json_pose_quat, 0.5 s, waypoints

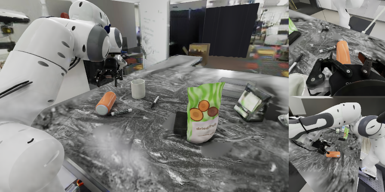R 414 255 107, -66 -50 -56, -61 79 1, 87. Camera 33 -367 383, 65 62 -44, 67 -74 -5
{"arm": {"position": [0.414, 0.255, 0.107], "rotation": [0.444, 0.288, -0.836, 0.149], "gripper": 0.087}}

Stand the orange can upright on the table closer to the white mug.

{"arm": {"position": [0.413, 0.257, 0.038], "rotation": [0.438, 0.291, -0.838, 0.149]}}
